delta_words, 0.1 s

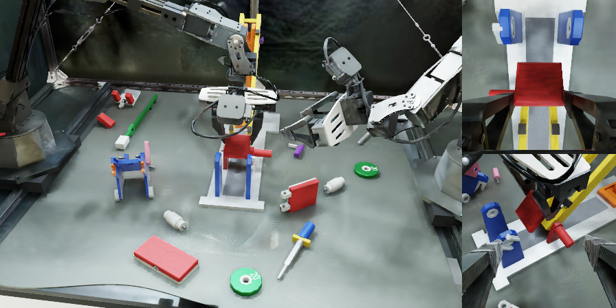R 120 412 710, -74 39 55, 59 -2 81, 66. L 15 496 787, 0 100 1, -99 0 11, 51. Camera 587, 0 56 83, 100 0 0

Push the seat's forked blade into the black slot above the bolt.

R tipaway 0 open 1 L left 2 down 4 away 2 tipaway 0 close 40
